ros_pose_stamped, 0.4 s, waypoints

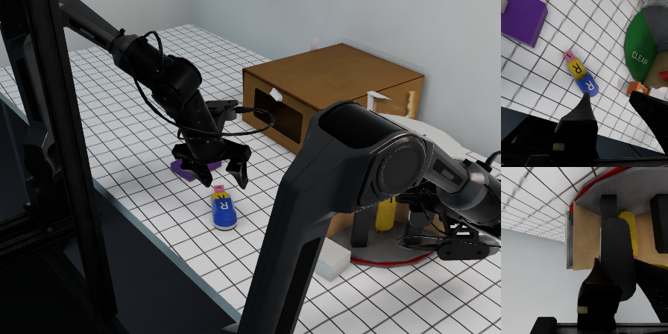R 444 -194 139, 48 74 -47, -83 55 1, 46. L 227 74 105, 37 -2 -93, 49 -85 21, 65. Camera -207 -587 626, 51 68 -53, 80 -60 0
right_pose: {position: {x: 0.4443, y: -0.1941, z: 0.1394}, orientation: {x: -0.402, y: 0.758, z: 0.247, w: 0.450}}
right_gripper: {position: 0.0458}
left_pose: {position: {x: 0.2274, y: 0.0735, z: 0.1055}, orientation: {x: 0.945, y: 0.269, z: 0.177, w: 0.061}}
left_gripper: {position: 0.0652}

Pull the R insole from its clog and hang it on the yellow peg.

right_pose: {position: {x: 0.4450, y: -0.1941, z: 0.1395}, orientation: {x: -0.402, y: 0.758, z: 0.247, w: 0.451}}
right_gripper: {position: 0.0006}
left_pose: {position: {x: 0.2275, y: 0.0745, z: 0.0706}, orientation: {x: 0.879, y: 0.472, z: 0.065, w: -0.022}}
left_gripper: {position: 0.0658}
